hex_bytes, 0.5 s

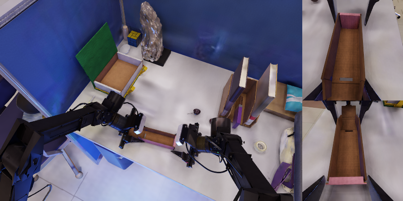R 94 727 242, -78 58 23, 28 0 96, 68. L -31 737 280, 79 58 -21, -26 0 -97, 49. Camera 747, 0 86 51, 100 0 0

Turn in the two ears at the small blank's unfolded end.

7FD8058008008008008C68017FC80181A7FD80545C
